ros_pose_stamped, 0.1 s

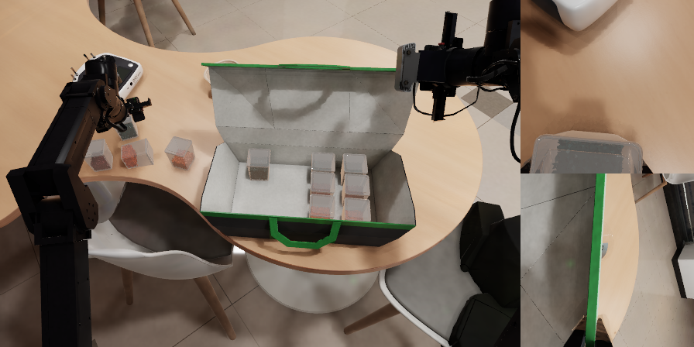R 533 -253 271, 68 44 -59, 67 -5 74, 5. L 635 399 46, 52 20 -83, 37 -93 1, 49. Camera 0 -1 704, 57 4 -82, 2 -100 -4
right_pose: {position: {x: 0.5331, y: -0.2531, z: 0.2706}, orientation: {x: 0.577, y: 0.678, z: 0.437, w: 0.129}}
right_gripper: {position: 0.0048}
left_pose: {position: {x: 0.6345, y: 0.3987, z: 0.0464}, orientation: {x: -0.939, y: -0.182, z: -0.289, w: 0.050}}
left_gripper: {position: 0.0485}

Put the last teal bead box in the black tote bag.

right_pose: {position: {x: 0.5334, y: -0.2531, z: 0.2707}, orientation: {x: 0.577, y: 0.678, z: 0.437, w: 0.130}}
right_gripper: {position: 0.0000}
left_pose: {position: {x: 0.6328, y: 0.3986, z: 0.0483}, orientation: {x: -0.939, y: -0.185, z: -0.286, w: 0.052}}
left_gripper: {position: 0.0349}
